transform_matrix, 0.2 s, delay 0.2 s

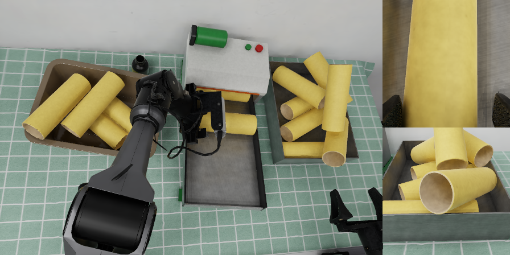R 178 -296 145, 96 -4 -28, -3 -100 2, 100. L 386 46 96, 0 -56 -83, -100 5 -4, 66. Camera 156 206 733, 31 -19 -93, -7 -98 17
right matrix: 0.284 -0.035 0.958 0.178 0.009 -0.999 -0.039 -0.296 0.959 0.020 -0.283 0.145; gripper: 0.100
left matrix: -0.061 -0.998 0.002 0.386 -0.826 0.049 -0.562 0.046 0.561 -0.036 -0.827 0.096; gripper: 0.066

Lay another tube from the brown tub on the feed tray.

right matrix: 0.283 -0.035 0.958 0.178 0.010 -0.999 -0.039 -0.297 0.959 0.021 -0.283 0.145
left matrix: -0.016 -0.999 0.036 0.381 -0.839 -0.006 -0.544 0.083 0.543 -0.038 -0.839 0.144; gripper: 0.075
